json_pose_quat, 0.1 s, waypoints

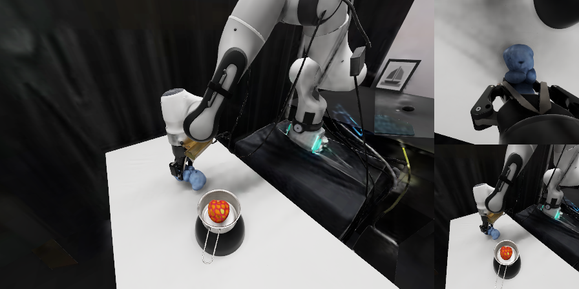R 573 -134 58, 2 1 -100, 86 51 2, 66. Camera 713 357 540, -43 -70 -56, -85 53 -2
{"arm": {"position": [0.573, -0.134, 0.058], "rotation": [0.008, 0.494, 0.869, 0.010], "gripper": 0.066}}

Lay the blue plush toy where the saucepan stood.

{"arm": {"position": [0.585, -0.131, 0.042], "rotation": [-0.005, 0.501, 0.865, 0.000], "gripper": 0.026}}
